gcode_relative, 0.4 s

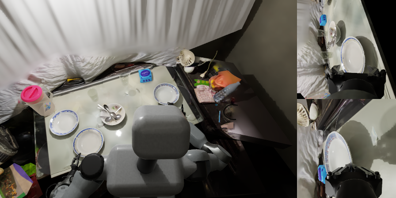R 608 -210 50, 81 10 -58, -57 -7 -82, 6. L 139 429 121, 82 -6 -57, -57 4 -82, 88. Camera -142 9 1372, 51 -3 -86, -2 -100 3

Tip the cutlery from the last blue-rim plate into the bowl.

T1 G91 G1 X-0.1 Y-0.7 Z-12.5 A0.0 B0.0 C0.0 S0.0
T2 G91 G1 X0.0 Y0.0 Z0.0 A0.0 B0.0 C0.0 S89.4
